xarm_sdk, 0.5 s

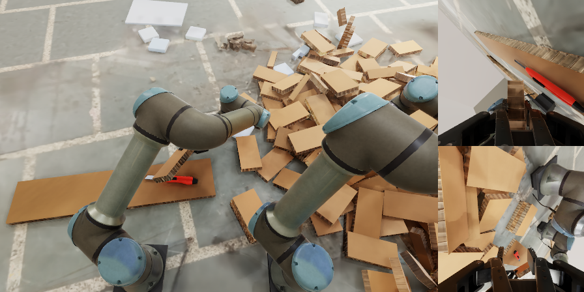R 404 -432 260, -33 72 -61, -66 28 70, 39. L 448 150 122, -70 70 -13, -43 -56 -71, 26. Camera -82 3 1031, 52 0 -85, 3 -100 1
right.set_servo_cartesian([404.1, -432.3, 260.2, 131.0, 22.5, -136.7])
right.set_gripper_position(380)
left.set_servo_cartesian([448.1, 149.6, 122.1, -100.2, 43.7, 37.7])
left.set_gripper_position(256)

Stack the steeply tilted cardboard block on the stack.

right.set_servo_cartesian([466.7, -498.5, 218.4, 144.1, 7.9, -122.4])
right.set_gripper_position(377)
left.set_servo_cartesian([359.3, 25.1, 144.1, -97.5, 16.8, 63.6])
left.set_gripper_position(0)
